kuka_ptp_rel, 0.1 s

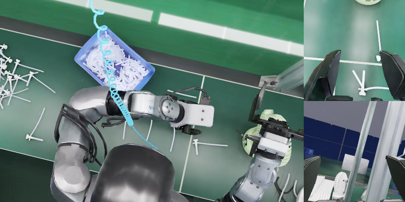R joints -16 -13 -31 -51 11 25 18, 292 -222 341, 89 7 46, -5 -97 25, 82. L joints -76 26 -56 -12 -66 65 -3, 228 -101 97, 7 -66 -74, -99 -11 1, 50. Camera 108 0 954, 16 5 -99, 27 -96 0

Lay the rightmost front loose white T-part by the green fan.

L: PTP_REL {A1 0.14, A2 -0.05, A3 0.06, A4 -0.12, A5 -0.04, A6 0.12, A7 0.18}
L: GRIP(50.3)
